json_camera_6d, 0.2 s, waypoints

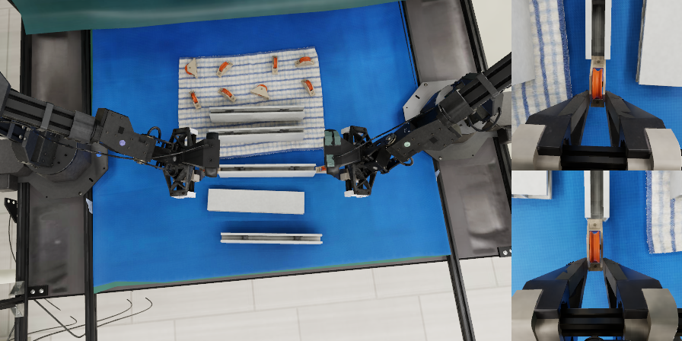R 188 -3 932, -40 19 90, -1 -98 21, 13. L -127 -2 937, 40 18 90, -1 98 -20, 13. Camera 959, -1 -21 -98
{"right": {"position": [0.188, -0.003, 0.932], "rotation": [-0.915, -0.078, -0.395, -0.006, -0.978, 0.207], "gripper": 0.013}, "left": {"position": [-0.127, -0.002, 0.937], "rotation": [0.915, -0.073, -0.396, -0.006, 0.981, -0.196], "gripper": 0.013}}

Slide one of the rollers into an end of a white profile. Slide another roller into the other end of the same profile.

{"right": {"position": [0.188, -0.005, 0.935], "rotation": [-0.917, -0.079, -0.391, -0.002, -0.979, 0.204], "gripper": 0.000}, "left": {"position": [-0.127, -0.002, 0.937], "rotation": [0.915, -0.073, -0.397, -0.006, 0.981, -0.196], "gripper": 0.000}}
